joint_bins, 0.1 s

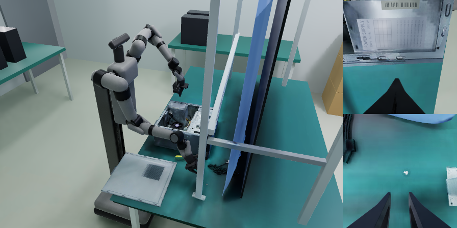R joints 3 -10 8 -97 -30 54 -19, 572 -214 65, 63 -5 -77, 3 -100 9, 22. L joints -60 97 -83 -131 -5 23 -53, 259 324 216, -2 0 -100, -100 -1 2, 0. Camera 774 -1207 1153, -29 77 -56, 93 36 0

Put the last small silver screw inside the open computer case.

123 123 136 140 132 117 133 100 128 128 128 128 128 128 128 0
